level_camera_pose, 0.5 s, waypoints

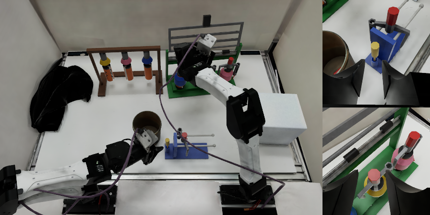R 185 755 710, 60 26 76, 78 2 -63, 46. L -25 806 332, 78 24 58, 60 0 -80, 32. Camera 954, -1 85 52, 100 2 0
R546689428560526576578502437046 L494701333578524558560500420032

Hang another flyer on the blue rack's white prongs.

R547693428560528575578500438001 L494701333578524557559500419032
